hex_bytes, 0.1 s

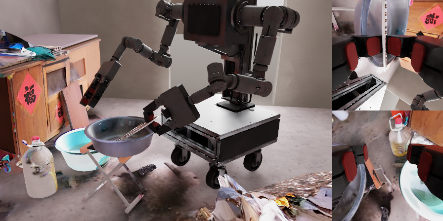R -451 580 1706, -47 72 -51, -55 21 81, 106. L -93 584 1433, -68 54 50, -47 -84 26, 2. Base. Camera 1071, 0 34 94, 100 0 0

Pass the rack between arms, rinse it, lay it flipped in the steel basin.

7E47B87908587A588F0007F88637BF800800800FFF800800800
